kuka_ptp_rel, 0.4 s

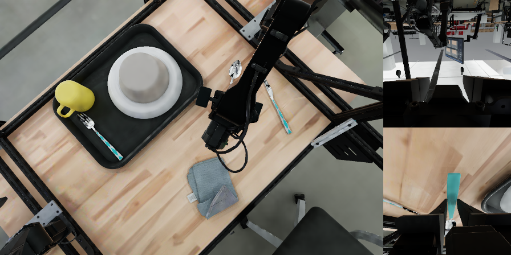R joints 18 112 72 -68 4 -11, -69 -196 53, 16 -25 -95, 87 50 2, 17. L joints -2 22 45 -25 -3 2, -2 247 387, 0 -100 -1, 100 0 3, 50. Camera -116 -11 701, 10 -7 -99, -68 -73 -1

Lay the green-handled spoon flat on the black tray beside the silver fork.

R: PTP_REL {A1 0.06, A2 7.42, A3 19.87, A4 0.06, A5 8.71, A6 -18.97}
R: GRIP(0.0)
L: GRIP(50.3)
